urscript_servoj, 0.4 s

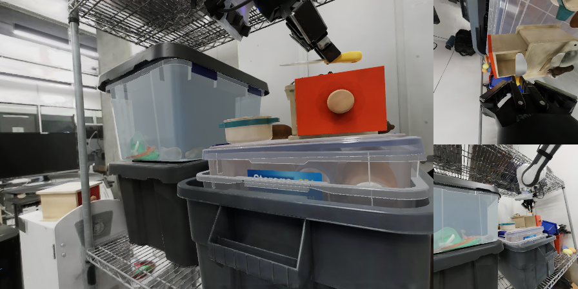R joints -5 7 -2 -103 -36 131 85, 682 -162 397, 34 -49 -80, 92 35 18, 18. Camera 273 -242 260, 77 64 -2, 64 -77 -6
servoj([-0.0805, 0.1241, -0.0307, -1.8021, -0.6264, 2.2778, 1.4763])
rq_move(204)

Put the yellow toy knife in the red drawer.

servoj([-0.0924, 0.0832, -0.0211, -1.8699, -0.5968, 2.3105, 1.4562])
rq_move(254)
